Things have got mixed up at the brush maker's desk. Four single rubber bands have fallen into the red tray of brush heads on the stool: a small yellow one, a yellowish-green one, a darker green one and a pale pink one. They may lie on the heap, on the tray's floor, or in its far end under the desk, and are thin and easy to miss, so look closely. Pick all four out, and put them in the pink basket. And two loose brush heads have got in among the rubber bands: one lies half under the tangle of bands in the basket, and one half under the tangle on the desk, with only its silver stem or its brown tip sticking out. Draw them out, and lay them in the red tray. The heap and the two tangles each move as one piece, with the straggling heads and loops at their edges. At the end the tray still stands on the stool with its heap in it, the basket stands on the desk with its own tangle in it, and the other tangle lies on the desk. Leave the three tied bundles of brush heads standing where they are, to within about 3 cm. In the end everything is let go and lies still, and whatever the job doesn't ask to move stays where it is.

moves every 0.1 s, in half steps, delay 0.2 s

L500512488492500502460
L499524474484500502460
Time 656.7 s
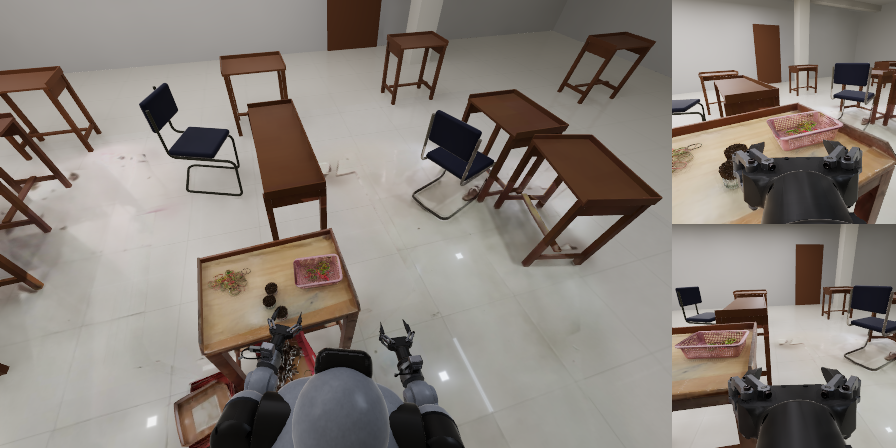C548 R558780373488526596599500512090e582754213 L456777383517523596598499482090e428757221

L499534458476500505465e454472489
L499542448470500507484e444468491
L507532458478502507494
L505532460478502505500
L503544450470502507500e470484501
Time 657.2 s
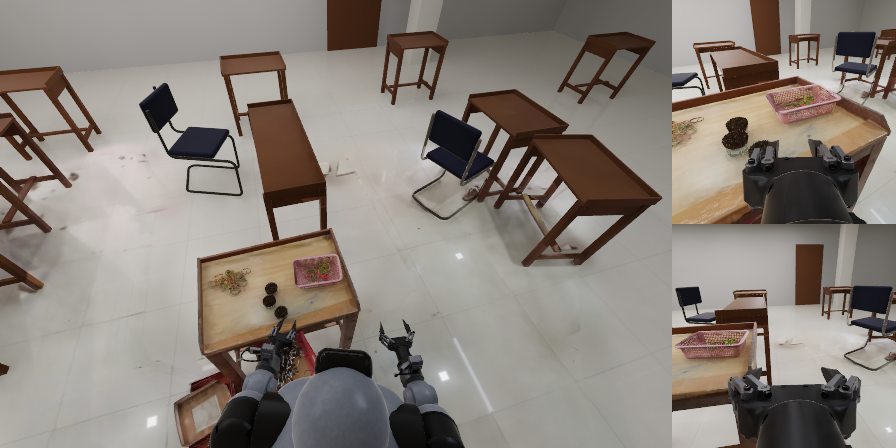C548 R558780373488526596599500512090e582754213 L456785374516541590599500483046e422753220

L501530460478500505500e464486505
L505530460478502505500
L505546450470500507500
L503532462478500505500
L507532464478504505500e370460583
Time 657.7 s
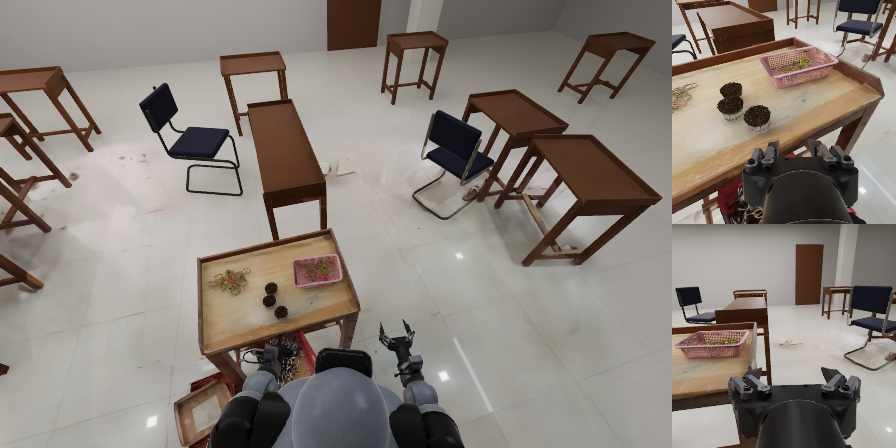C548 R558780373488526596599500512090e582754213 L455796363513562577599500483045e414749221

L507544454470502507500e367458609
L507534464478506509500
L511534464484502504500
L507546454482496502500e485496522
L507552450480498503500e485498522
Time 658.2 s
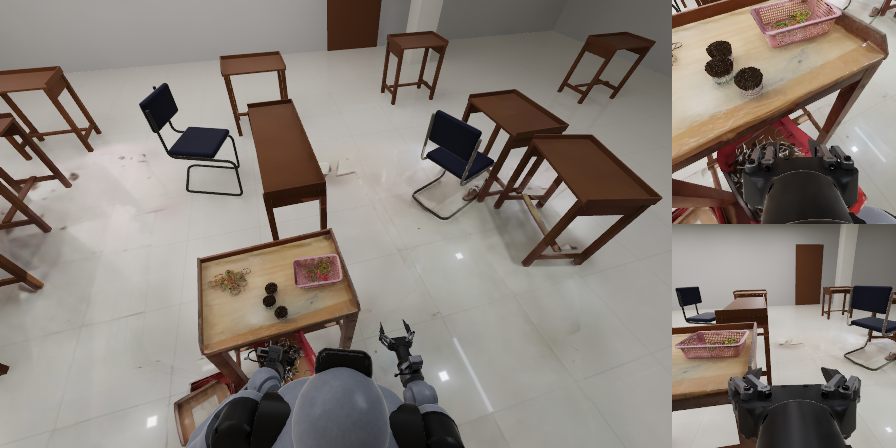C548 R558780373488526596599500512090e582754213 L456805352510578562598502482045e390743238

L507552454482498502500
L507554452482496502500
L509556450480494503500e500512516
L509556452482496502500e499512522
L509556456482496502500
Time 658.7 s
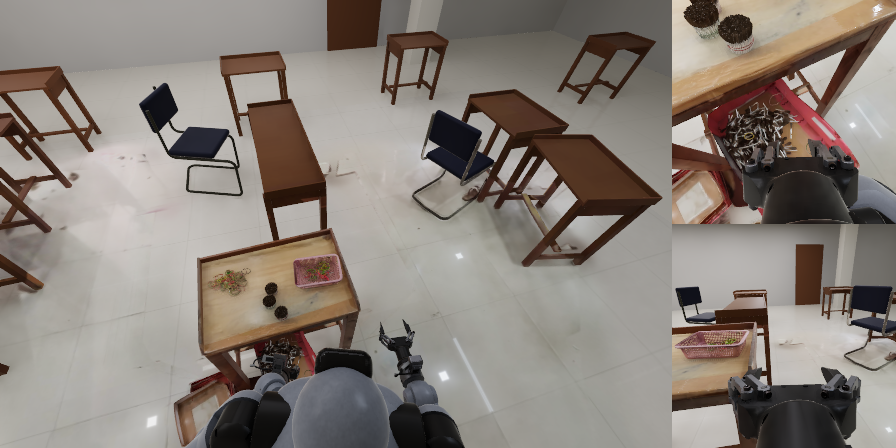C548 R558780373488526596599500512090e582754213 L457818340506587548599501486045e389744241

L507554454482496502500
L507532474490498500500e489504528
L503526478492498502500e479498539
L501526480492498502500
L507526478490498500500
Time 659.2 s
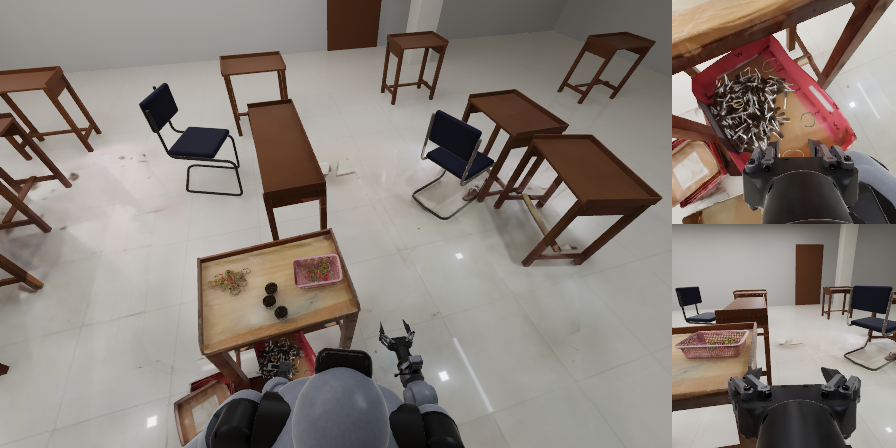C548 R558780373488526596599500512090e582754213 L459830330503593536599501490045e390746245

L504522484492498502500e489500532
L504516486e477494543
L500514490496500502500
L502512488
L502512492496500500500e485494534
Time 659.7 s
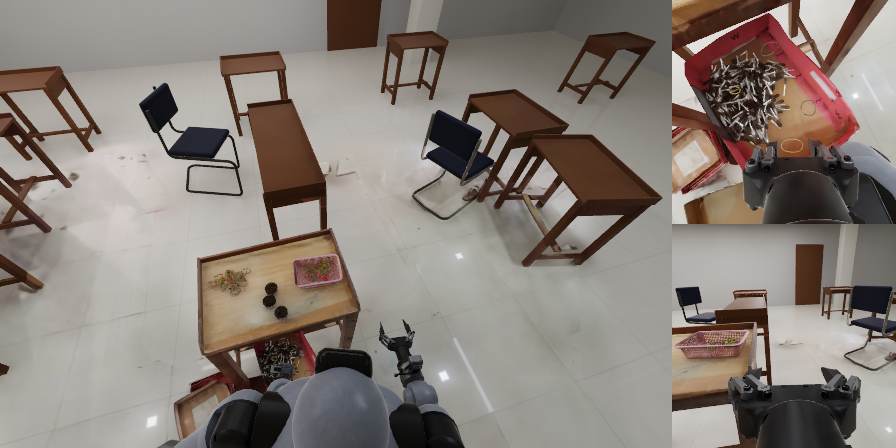C548 R558780373488526596599500512090e582754213 L460835325501595531600502491045e387747252

L504512490e479490545
L500510494498500502500
L502506494
Le494498512
Le494496512
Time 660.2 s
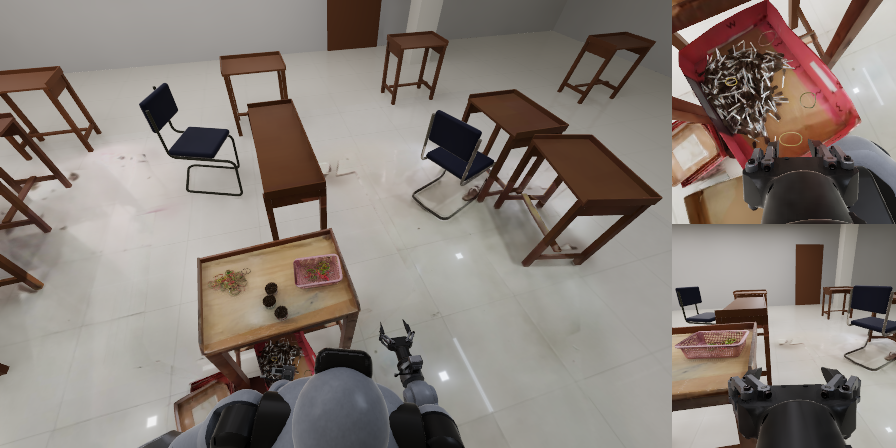C548 R558780373488526596599500512090e582754213 L460838323500596528600502491045e385746257

hold
hold
hold
L496506502500506500468
L496510502500512500468
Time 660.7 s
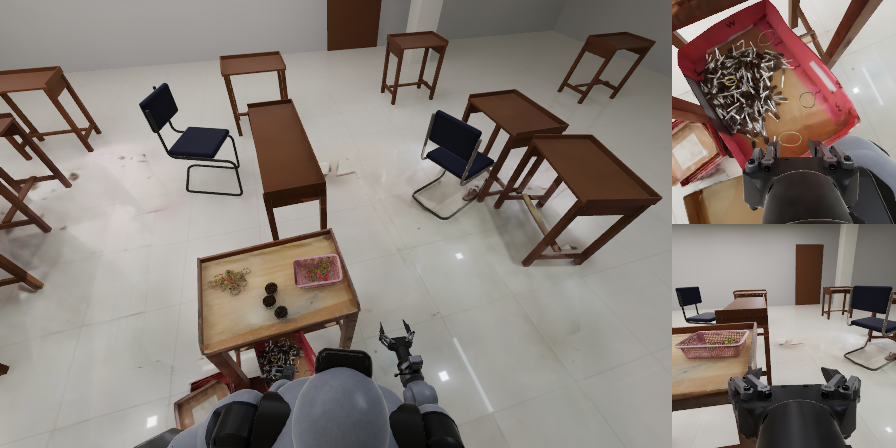C548 R558780373488526596599500512090e582754213 L460838323500596528600502492045e384745260

L490518504502524500477e467468547
L490526504502532500493e460456559
L482530506502536502500
L486530502500536500500
L482528502500534500500
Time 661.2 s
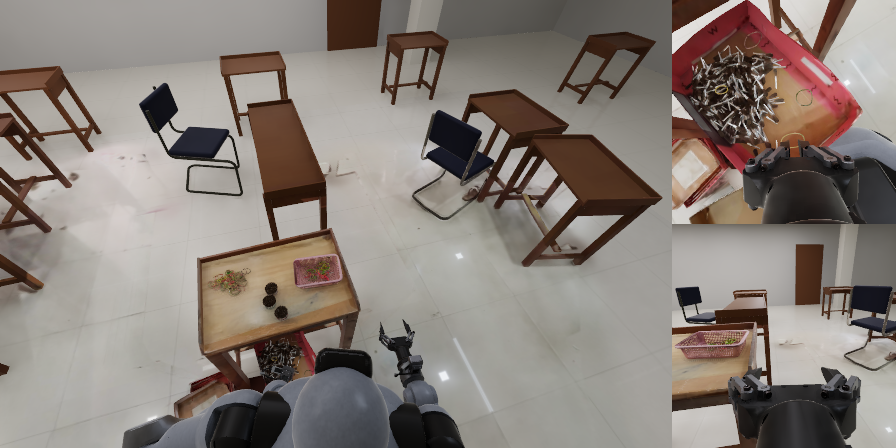C548 R558780373488526596599500512090e582754213 L459842324507596528596501473013e378739267

L482528504502534502500e479466547
L488518502502520502500e487478542
L490516502502518500500
L496518502500524498500
L488520504500522502500
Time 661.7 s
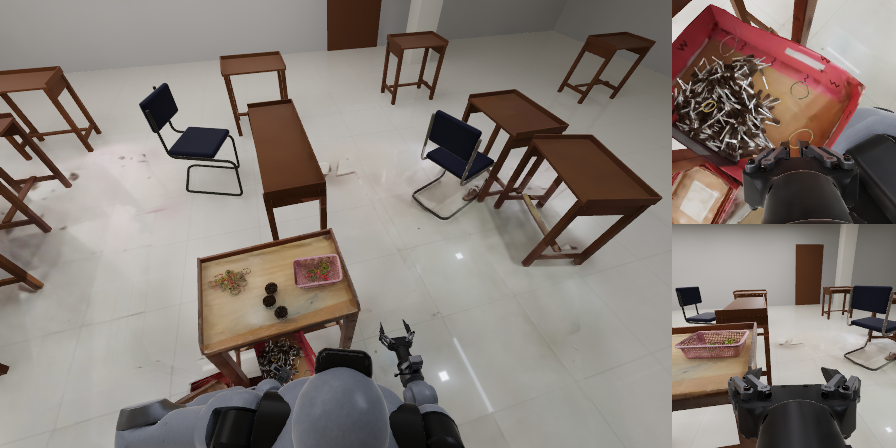C548 R558780373488526596599500512090e582754213 L457848325514595526586501449013e374732276

L492510502500512502500
L494508500500510500500e497488526
L494512502502514500500e495486530
L492514504502518502500
L494514500500518500500
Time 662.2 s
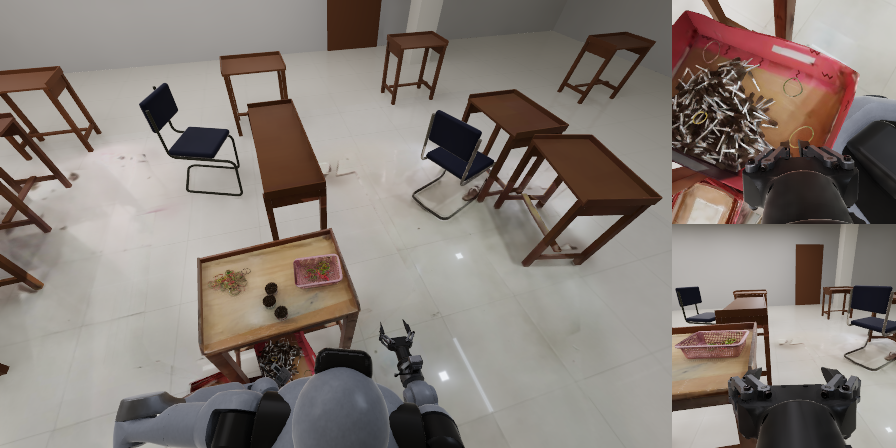C548 R558780373488526596599500512090e582754213 L456851325518595524578501437013e373729280

L494510502500512500500
L494506500
hold
hold
hold
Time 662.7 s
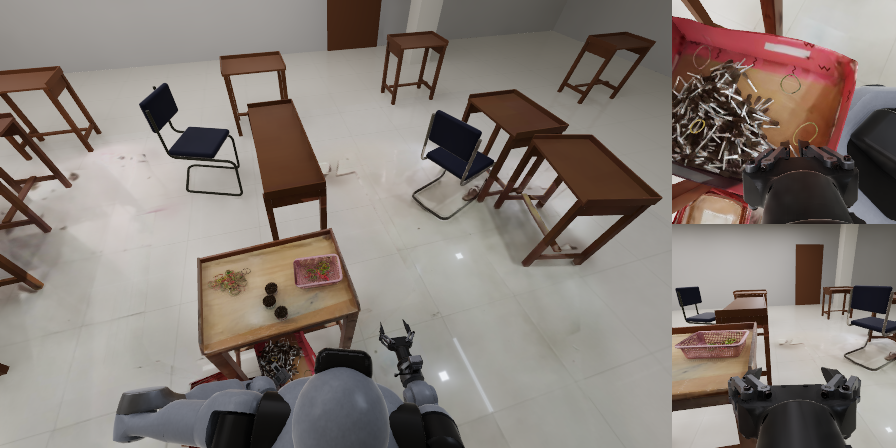C548 R558780373488526596599500512090e582754213 L454854326520595523571502429013e372728283

hold
L504502502
L506506506
L506508504
L502506502
L500506500e500498516
L502506500e501496520
L498504500
L498504500
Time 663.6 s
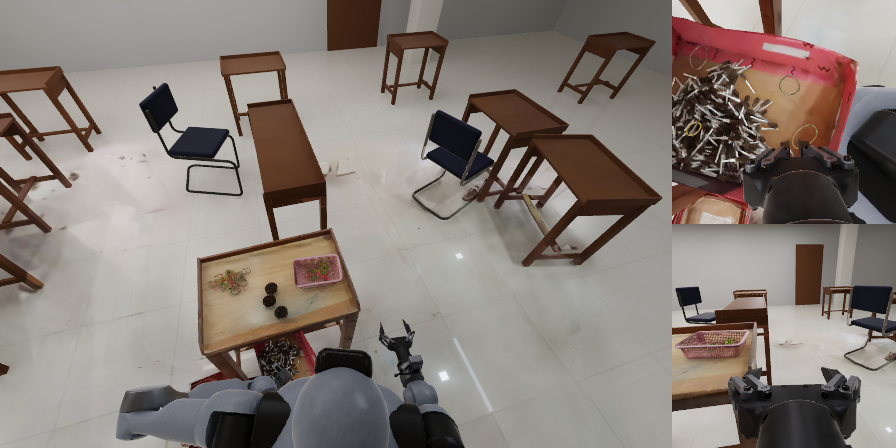C548 R558780373488526596599500512090e582754213 L456855326521595523571502429013e373729285

L498506502
L500506502
L502504502
L500500500
hold
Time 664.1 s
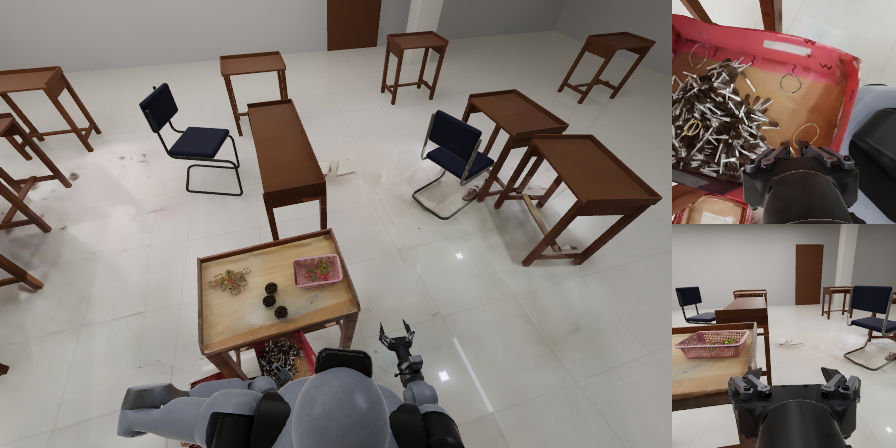C548 R558780373488526596599500512090e582754213 L455856326520595523571502429013e373729286

hold
hold
L500502500
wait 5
L500504500500500500495
L500504500500500500495
L498504500500500500495
L496504500500500502495
L496504502500500502495
L496502502e500498512
L496502502e500496512
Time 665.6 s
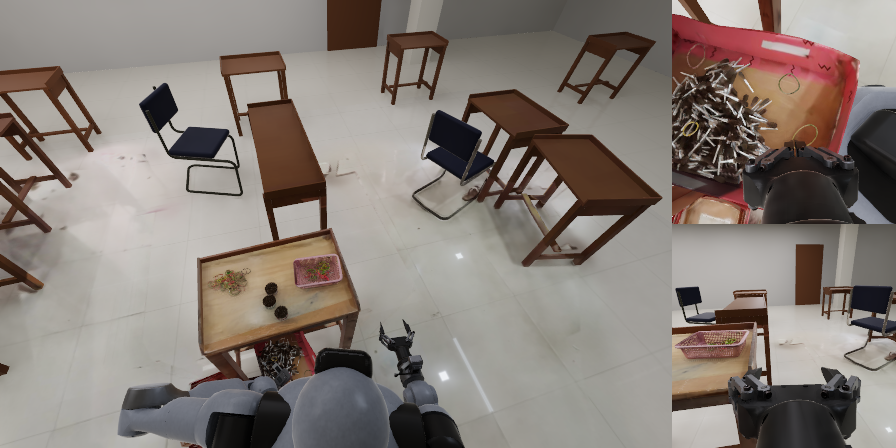C548 R558780373488526596599500512090e582754213 L456857326521595523571501429003e373729286

L496502502
L496502502500500500508
L496502500
L496502502
L496502502
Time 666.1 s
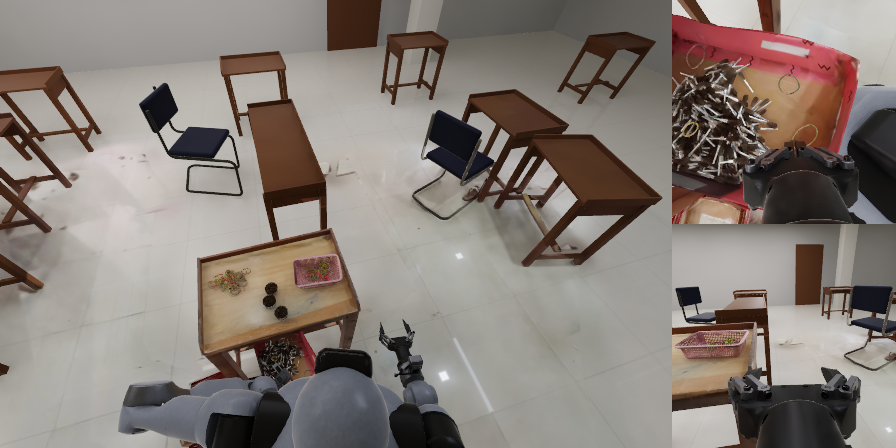C548 R558780373488526596599500512090e582754213 L456857326521595522570501429003e373728288

L496502500
L494480514502502498500
L491458526502506494500
L489426544506510486500
L489408556508512482500
L486402560508514484500
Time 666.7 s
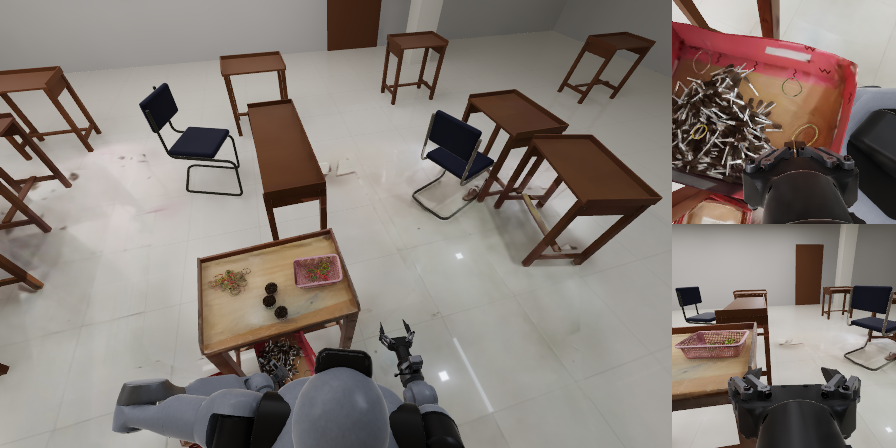C548 R558780373488526596599500512090e582754213 L454851329525594522568499427003e371723288

L492402560508514484500
L492400560506514484500
L492400560506514484500
L490400562508514484500
L491402558508514482500
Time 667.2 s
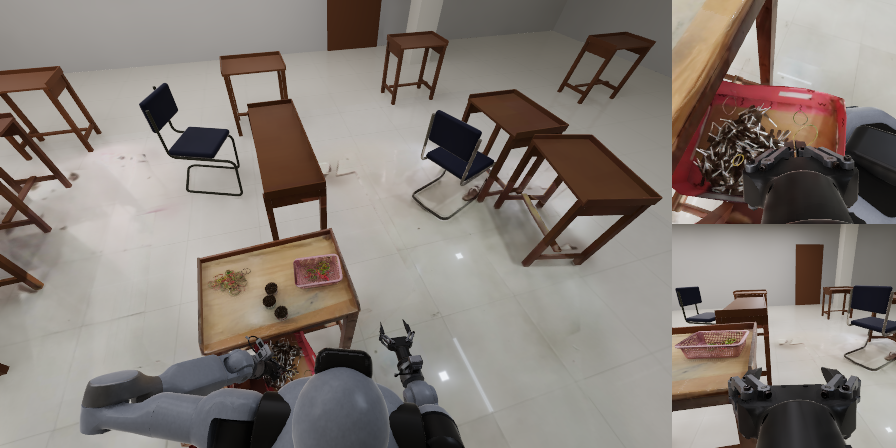C548 R558780373488526596599500512090e582754213 L452827342543588521557491419003e365703285

L492406568510514482500
L494412574508512484500
L498434576506508492500
L504452576506502498500
L512462570
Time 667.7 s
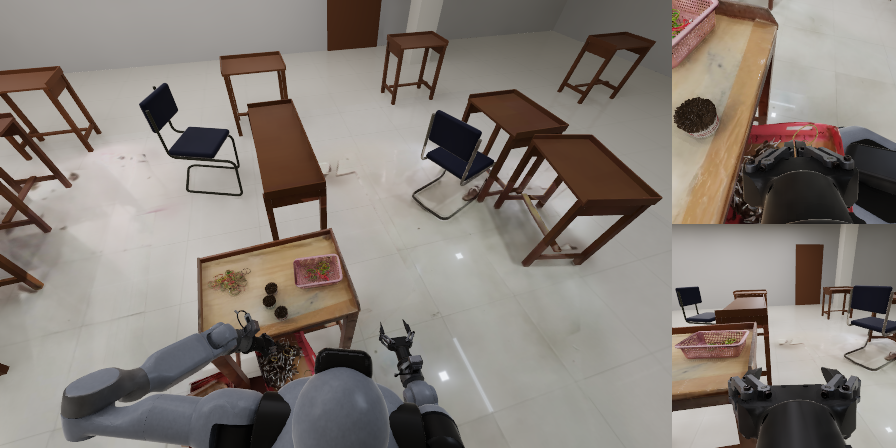C548 R558780373488526596599500512090e582754213 L451804356559579518545487411003e364694283

L516470572504500502500
L518478576
L522482573502500502500
L520484576502500504500
L520484578504500504500
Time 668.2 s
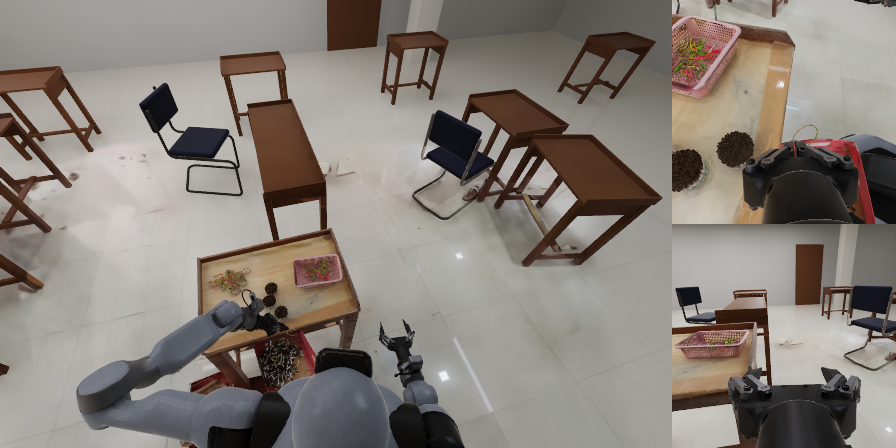C548 R558780373488526596599500512090e582754213 L455797373558579519544489411003e366702289

L520484578
L520486576502498504500
L520486576
L522484573504498502500
L518488574502498504500
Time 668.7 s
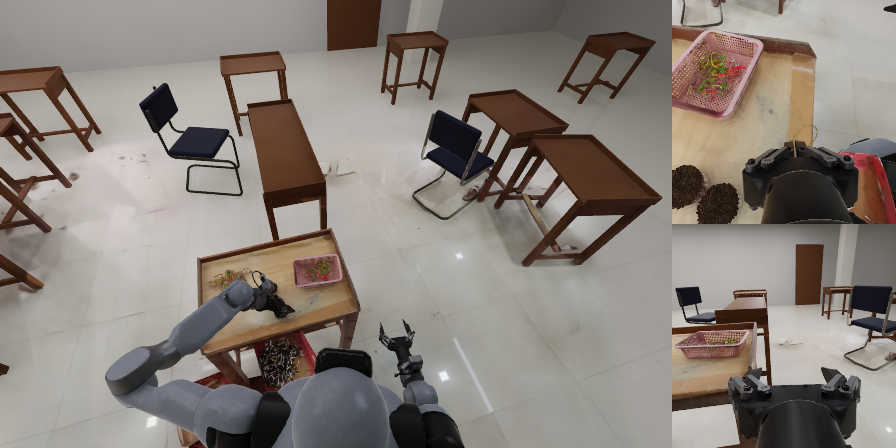C548 R558780373488526596599500512090e582754213 L460794393555581520544492411003e372714303

L520488572500500504500
L520486574502500504500
L518488574
L518488574502498504500
L518490572e536488559
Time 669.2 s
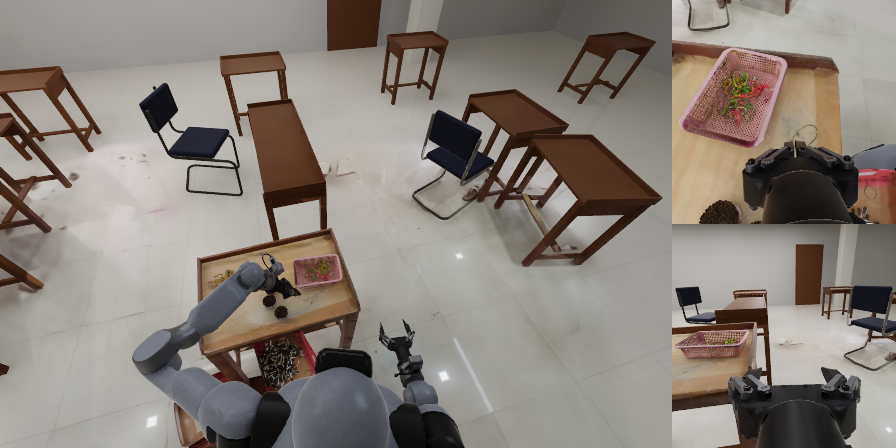C548 R558780373488526596599500512090e582754213 L465791409553582521544495410003e380719316

L520488572502498504500e538482561
L516492574502498506500
L518492572
L516510568500498504500
L514528566502498506500
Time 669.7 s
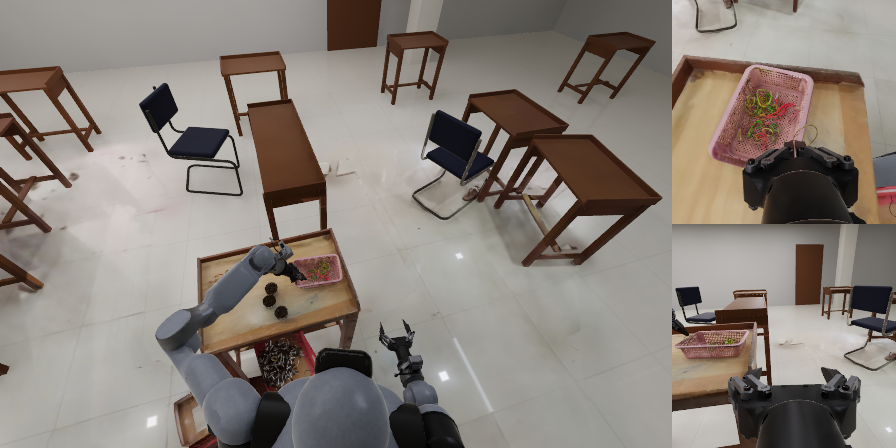C548 R558780373488526596599500512090e582754213 L470789427550584523545498411003e390718331

L513536554
L507522532e529488527
L501522522500498502500e519486520
L501528520
L506530516500500502500
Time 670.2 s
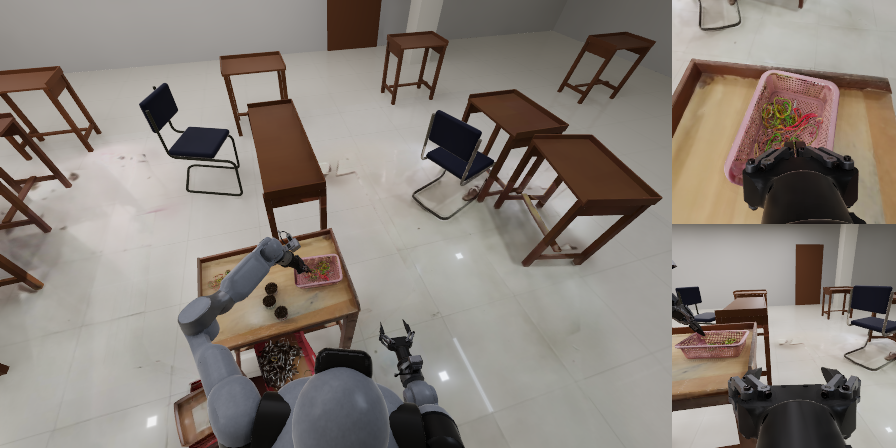C548 R558780373488526596599500512090e582754213 L473795439547585524546500411003e400718340

L504526514
L500524510
L502520506500500502500
L502518506e510492510
L504516506e510490510
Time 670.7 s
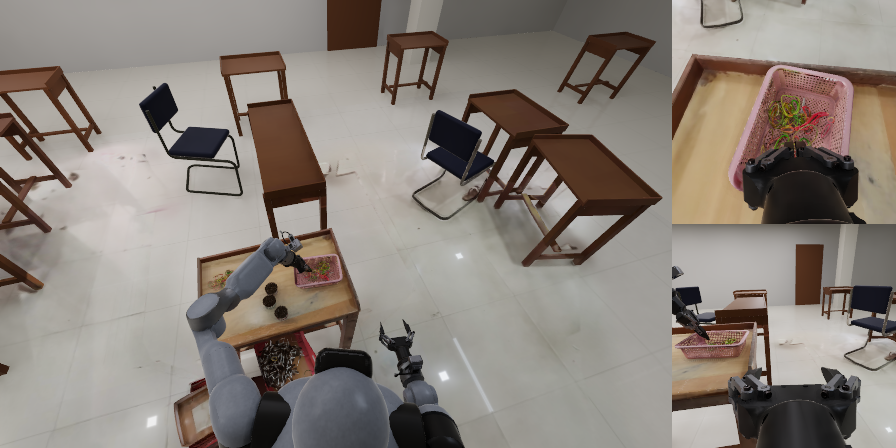C548 R558780373488526596599500512090e582754213 L474800443546585524546501411003e404718343

L500514508
L502510508500498502500
L504506506
L504502502
hold
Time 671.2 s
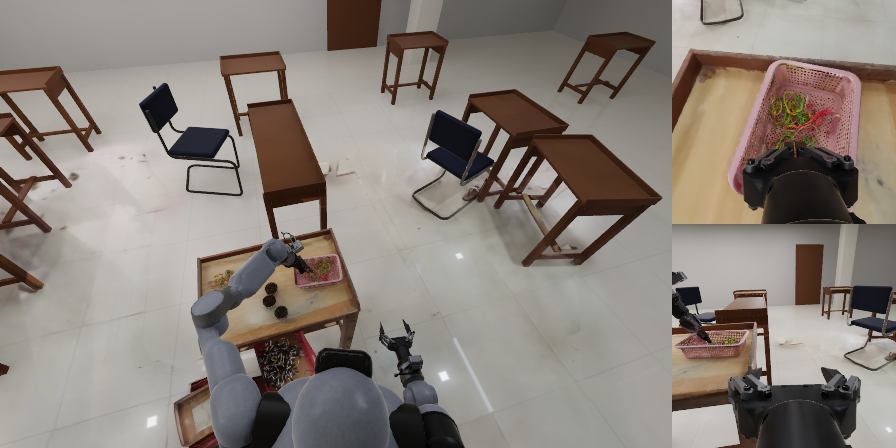C548 R558780373488526596599500512090e582754213 L474804444545586524546501411003e406717345

hold
hold
L500498500500500500514
L502498500500500500512
L516492502500504502508
L530486503500506504500
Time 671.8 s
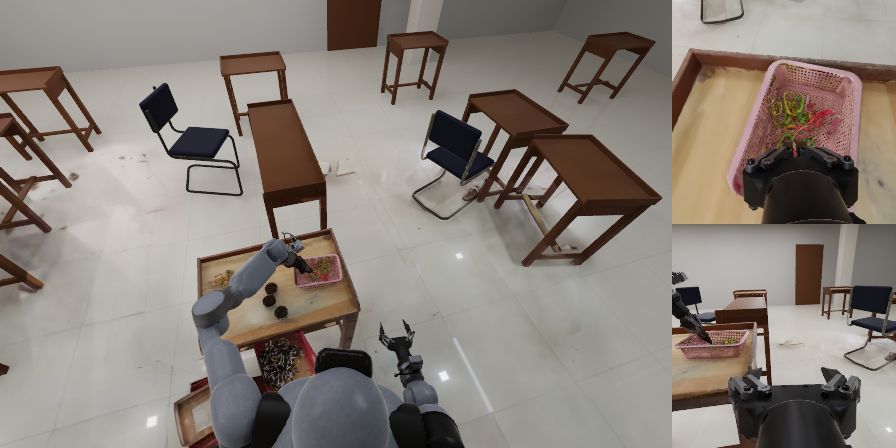C548 R558780373488526596599500512090e582754213 L474804444545586525546501411009e408717346

L556482507498510506500
L564486506496512506500
L560488508498512506500
L530494507498506506500e533478521
L522506505498504504500e530484517
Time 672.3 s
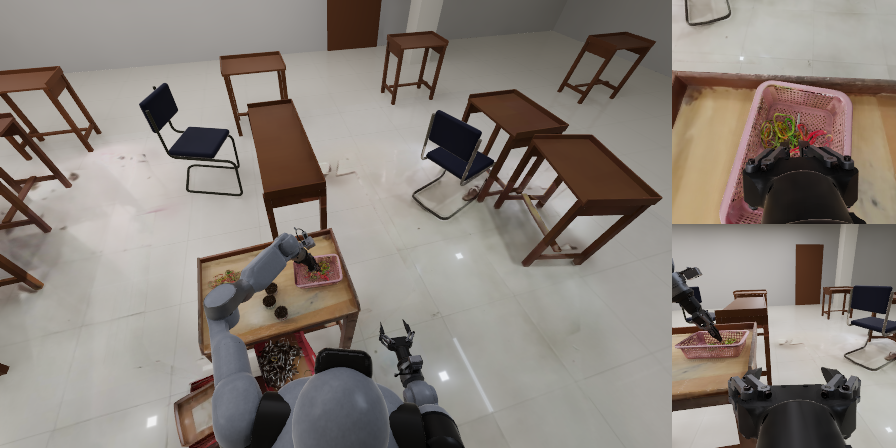C548 R558780373488526596599500512090e582754213 L486801445543588520539502408014e415715351

L520516505500506504500
L524518501498506504500
L520514501
L514510504500504502500
L512510504
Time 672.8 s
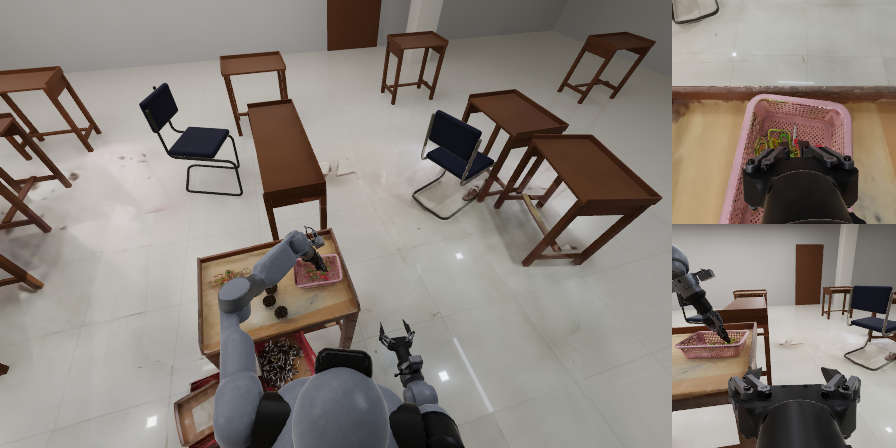C548 R558780373488526596599500512090e582754213 L493803446540590516535502406014e424713355

L510510502
L512510500498502502500
L512512500498504502500e524492507
L512508500
hold
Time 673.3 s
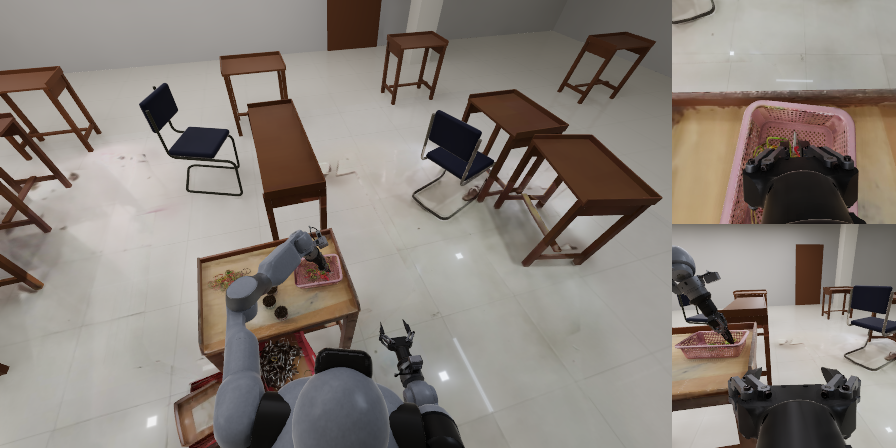C548 R558780373488526596599500512090e582754213 L496805446540590515532501405014e429713356

hold
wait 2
L502506502
L504512502500504500500
L504512500
L500516496
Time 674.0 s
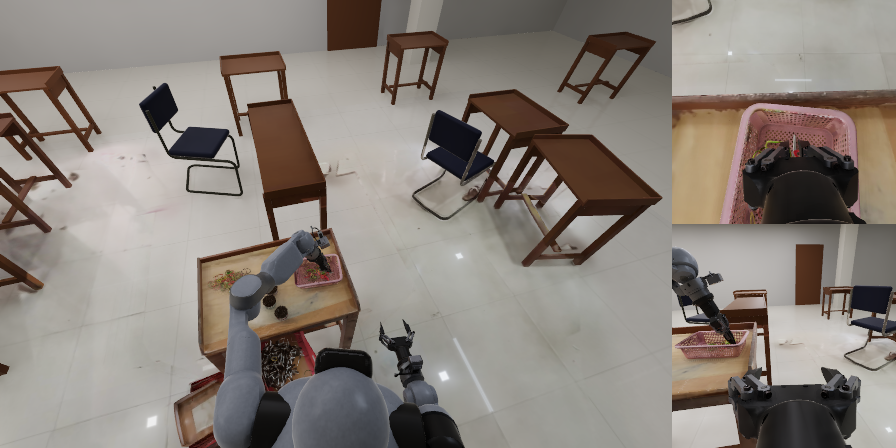C548 R558780373488526596599500512090e582754213 L497806447540591515531502405014e432713357

L500516496
L500514496
L500510498
L498510498
L498510498
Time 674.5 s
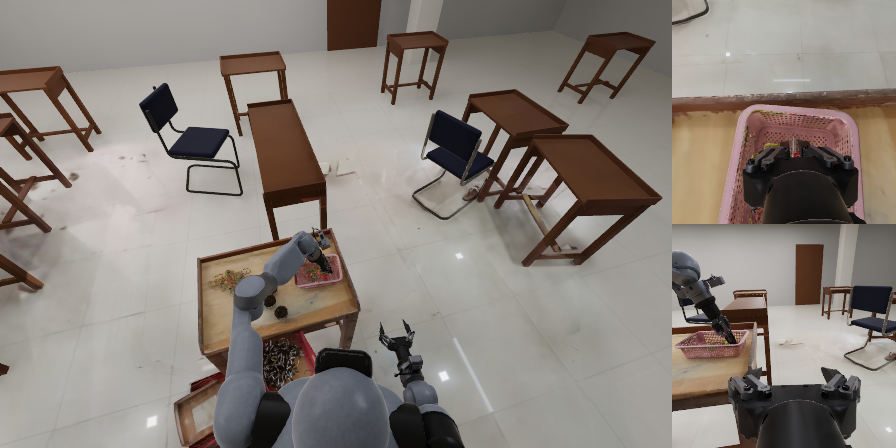C548 R558780373488526596599500512090e582754213 L498808447540591514530502405014e434714357

L498510498
L498510498
L498510496
L498510496
L498510498
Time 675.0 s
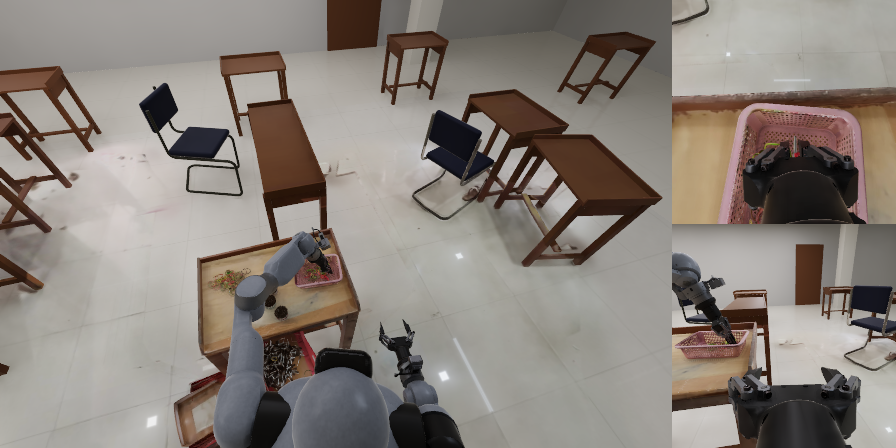C548 R558780373488526596599500512090e582754213 L498810447540591514530502405014e435714357

L498512498
L500500500
L500500500
hold
hold
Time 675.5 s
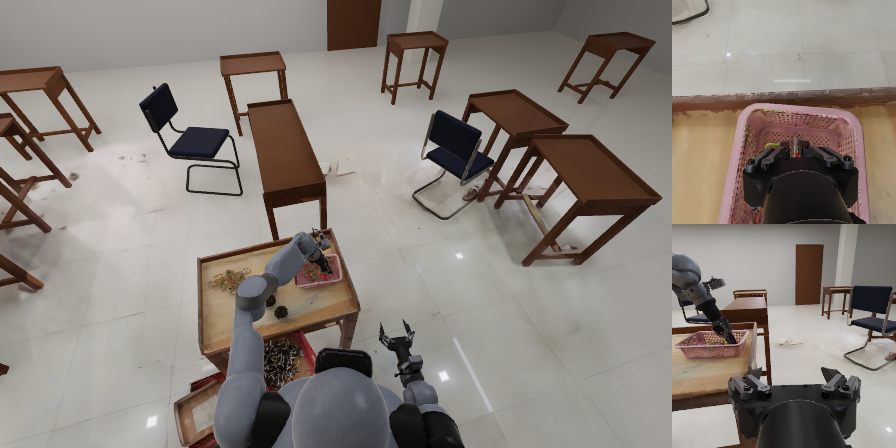C548 R558780373488526596599500512090e582754213 L498810448540591514530502405014e435714357

hold
L498504498
L498504498
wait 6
L500504500500500500486
L500504500500500500486
L500504498500500498492
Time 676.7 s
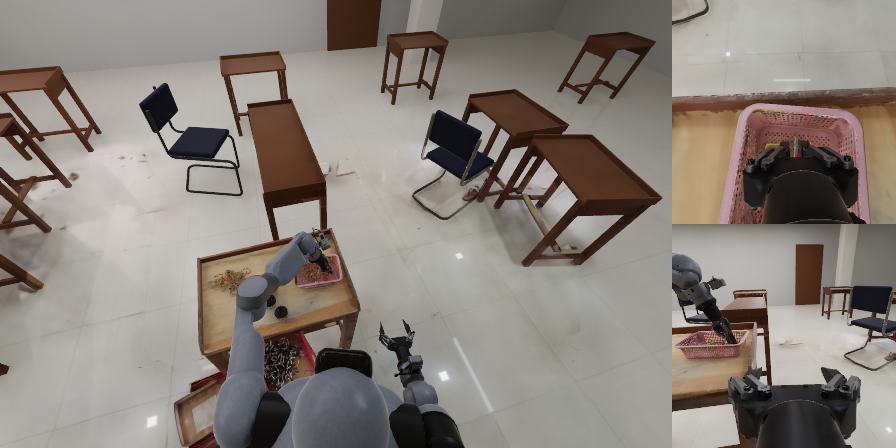C548 R558780373488526596599500512090e582754213 L498810448540591514530502405011e436714357

hold
hold
hold
hold
hold
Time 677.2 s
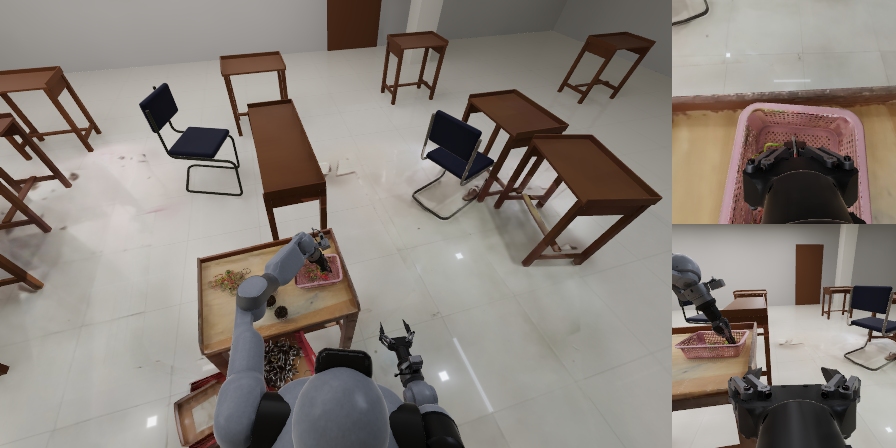C548 R558780373488526596599500512090e582754213 L498810448540590514530502405004e435715357

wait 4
L502496498504500488497
L502488498507500474496
L500484498509498466496
L504482500511498464496
L510482500509500466496
L514482500509500468496
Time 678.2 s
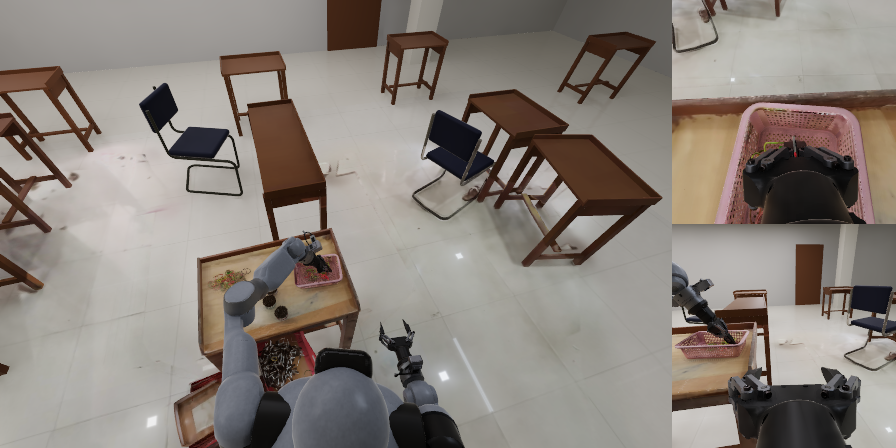C548 R558780373488526596599500512090e582754213 L498808448556580520530502405004e426718354

L518476502507500474496
L516472506504498482496
L522454507502500490496
L522440507
L516412494500496500496
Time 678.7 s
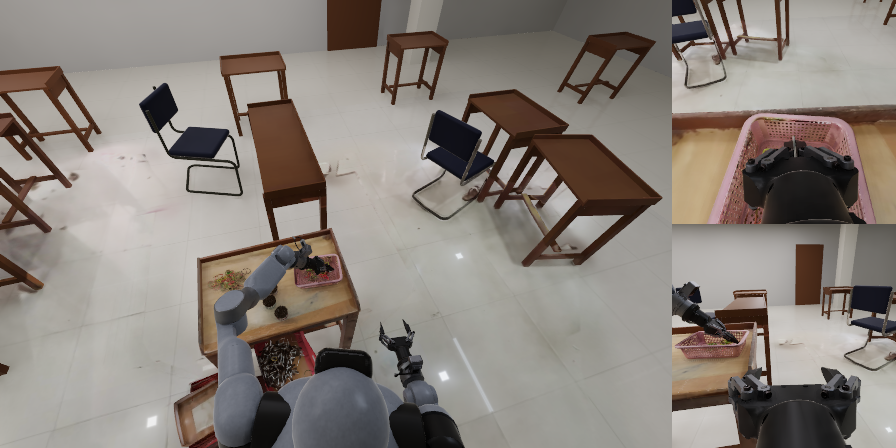C548 R558780373488526596599500512090e582754213 L501804448572566524531501405004e418723349

L511394478500492502496
L501418454500494502496
L494450438498494502496e431498458
L486476440498494504496e441504458
L484488440500496502496
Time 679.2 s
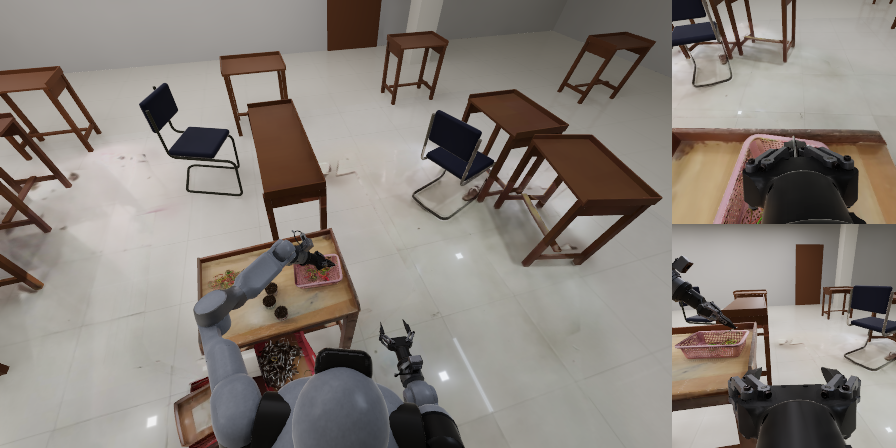C548 R558780373488526596599500512090e582754213 L501787442569568527537500407004e406718345

L480496436498496500496
L474504437496494502496
L476502437498494502496
L478500435498496502496
L476502437498496502496e457480461
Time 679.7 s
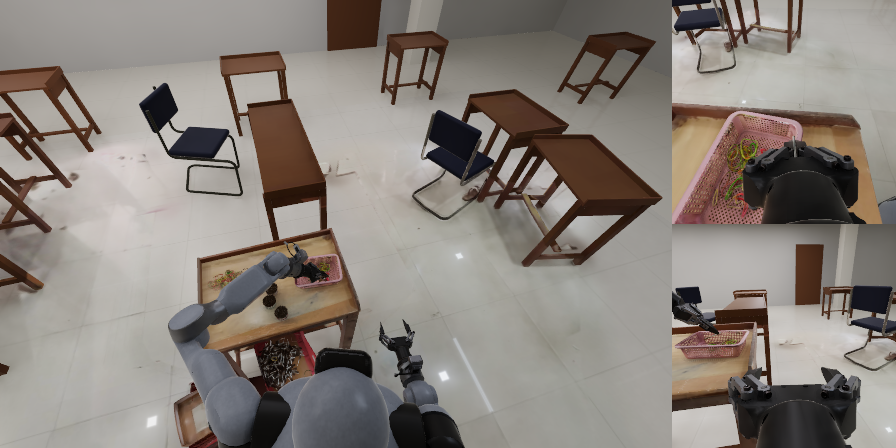C548 R558780373488526596599500512090e582754213 L494788427564571529542499409004e393718333

L476502439498494502496e459474461
L472504437498494504496
L474502439
L474506437498496502496
L472506437498492502496
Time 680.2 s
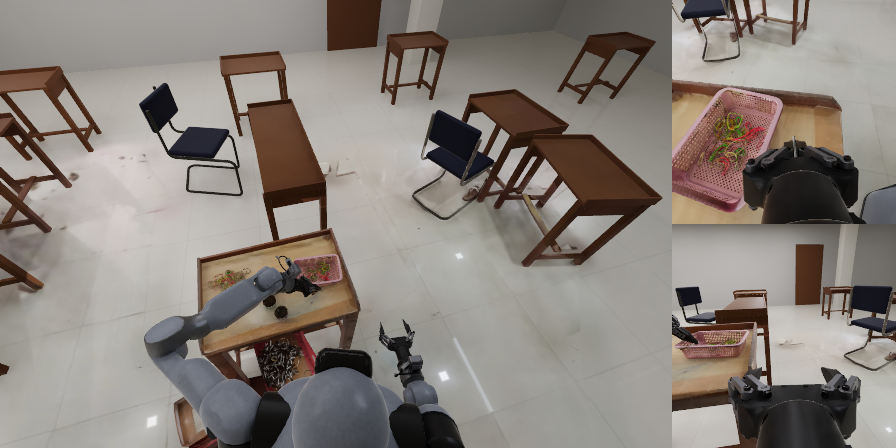C548 R558780373488526596599500512090e582754213 L486790411560573532547499412004e382714322

L476504437496494502496
L474504437496496502496e471468459
L472504439498494504496e471466459
L472504441498494504496
L476504437498494502496
